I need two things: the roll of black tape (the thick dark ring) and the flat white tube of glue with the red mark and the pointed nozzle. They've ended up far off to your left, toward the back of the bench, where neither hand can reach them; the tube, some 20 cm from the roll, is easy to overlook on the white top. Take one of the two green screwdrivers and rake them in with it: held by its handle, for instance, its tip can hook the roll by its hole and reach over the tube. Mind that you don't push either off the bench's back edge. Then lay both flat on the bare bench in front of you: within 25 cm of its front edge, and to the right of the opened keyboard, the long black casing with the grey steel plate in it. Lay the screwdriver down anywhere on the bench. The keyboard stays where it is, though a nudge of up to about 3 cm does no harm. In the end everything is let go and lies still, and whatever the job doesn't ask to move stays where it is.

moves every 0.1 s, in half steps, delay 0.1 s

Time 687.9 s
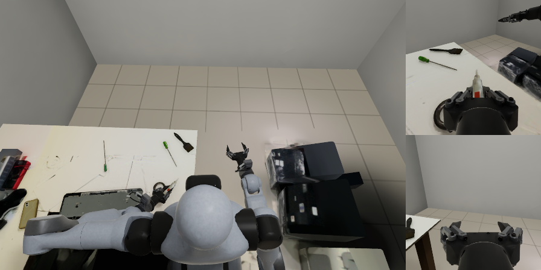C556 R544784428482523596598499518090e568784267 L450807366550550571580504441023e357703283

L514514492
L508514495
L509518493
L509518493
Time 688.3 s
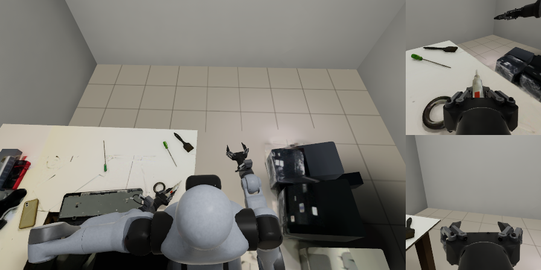C556 R544784428482523596598499518090e568784267 L453811364551550570580503440023e357710278

L506514497
L505512499
L505510499
L505508499
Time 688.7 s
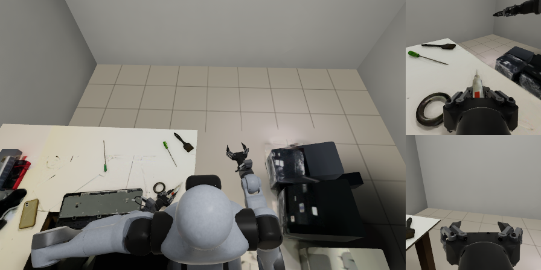C556 R544784428482523596598499518090e568784267 L455814363551550570580503440023e358715275

L505508496500502500490
L505510496
L503506499e505514484
Le503508488
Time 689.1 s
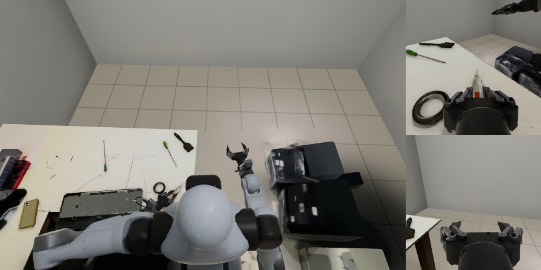C556 R544784428482523596598499518090e568784267 L456816363552550569579503439023e359717273

hold
hold
hold
L499500502502500501522
L500500500502500501522
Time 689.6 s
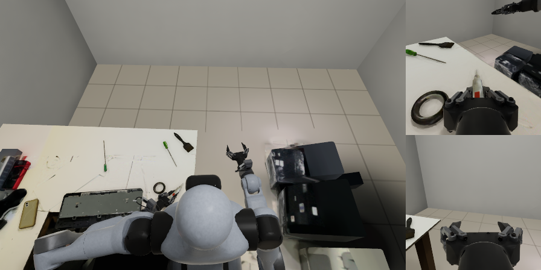C556 R544784428482523596598499518090e568784267 L456816363552550569579503439024e359718272

L500500500500500500519
L500498500500500500505
hold
hold
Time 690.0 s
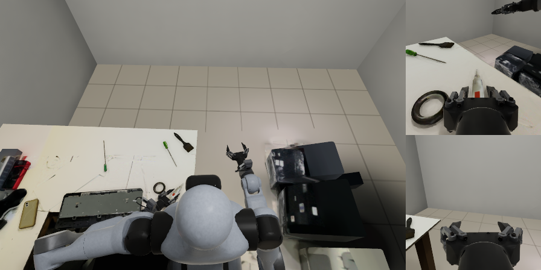C556 R544784428482523596598499518090e568784267 L456816363551550570579503439044e359716273

hold
L491474488
L482450475
L479446464500502500517
L479454457498502499517
L475464453496502500527
